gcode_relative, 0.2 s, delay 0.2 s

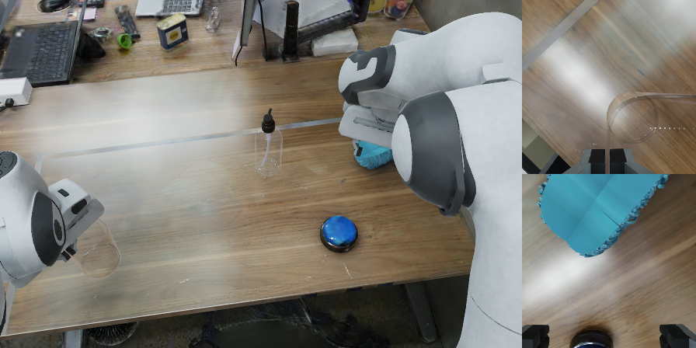R 549 -327 115, -32 15 -94, -53 -85 5, 77. L 407 348 122, -1 -1 -100, 72 -70 0, 3. Camera 5 27 880, 57 -9 -82, -15 -99 0

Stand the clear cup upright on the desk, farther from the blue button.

T1 G91 G1 X-12.5 Y16.5 Z-6.2 A0.5 B0.9 C4.8 S77.6
T2 G91 G1 X0.2 Y-0.2 Z0.4 A0.0 B0.0 C0.0 S0.0
